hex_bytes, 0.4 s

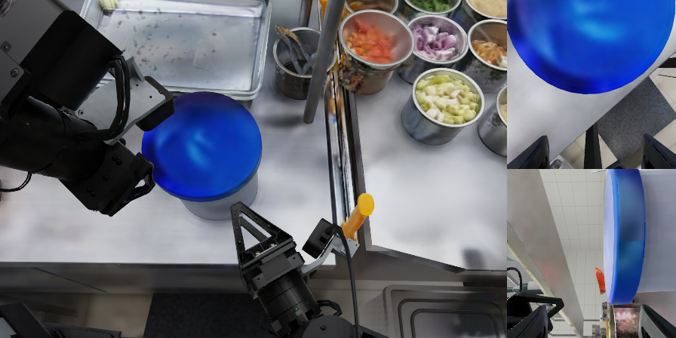R -15 475 144, -49 -2 87, -2 100 2, 59. L -147 411 187, 21 95 24, 75 0 -67, 60. Camera 667, 0 91 41, 100 0 0

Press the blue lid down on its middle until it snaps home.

done
